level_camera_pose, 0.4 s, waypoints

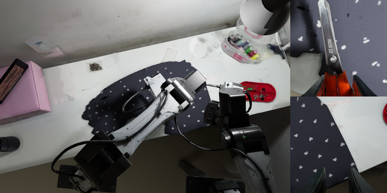R 230 779 87, 5 91 41, 98 4 -21, 28. L 65 841 103, -9 99 5, 83 4 55, 31. Camera 910, 0 99 15, 100 0 0
R558695272505591541598504479028 L516710276491599505583504555031

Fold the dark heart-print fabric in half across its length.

R545697272508589545595506470028 L501700273494600508585501552025
